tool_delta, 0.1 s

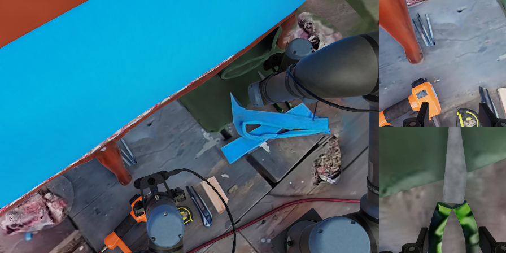R 336 1222 606, 1 100 -2, 86 1 51, 60. L -94 1019 192, -14 91 40, 95 0 33, 61. Camera 1268, 0 93 37, 100 0 0

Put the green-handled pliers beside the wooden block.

R498497484500500500460 L500500500500500500500
